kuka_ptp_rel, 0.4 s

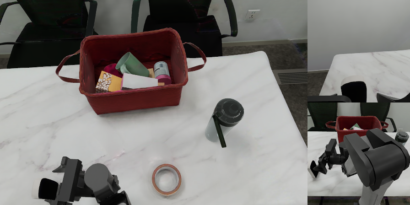R joints 27 93 24 60 -59 -7, 232 281 107, 5 100 -7, 100 -5 0, 74. Camera 148 -12 765, 47 1 -88, 0 -100 -1

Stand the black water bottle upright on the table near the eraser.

PTP_REL {A1 -7.27, A2 -7.70, A3 -6.81, A4 -2.76, A5 15.29, A6 6.17}
GRIP(73.9)
